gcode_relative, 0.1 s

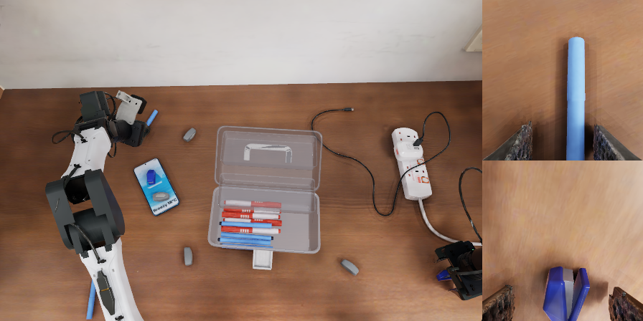R 184 -424 18, -1 2 -100, -96 -29 1, 63. L 602 356 14, 58 -25 -78, -39 -92 1, 40. Camera 58 47 878, 45 1 -89, 0 -100 -2

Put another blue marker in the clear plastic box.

T1 G91 G1 X0.0 Y0.0 Z0.0 A0.0 B0.0 C0.0 S63.3
T2 G91 G1 X0.5 Y0.5 Z0.2 A0.0 B0.0 C0.0 S40.5
